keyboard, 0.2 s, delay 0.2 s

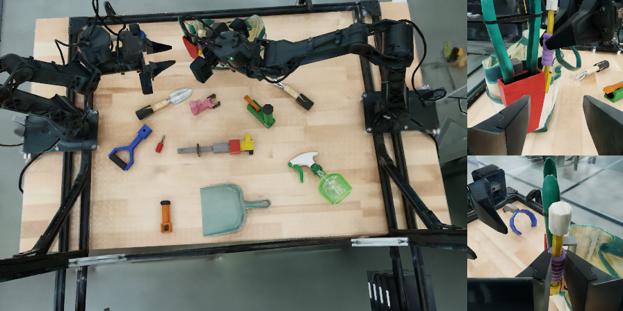R -88 819 491, -70 40 58, 65 4 76, 9. L -180 843 466, 96 18 24, 24 -1 -97, 40. Camera 986, 0 98 22, 100 1 0

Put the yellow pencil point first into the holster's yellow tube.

R> z13
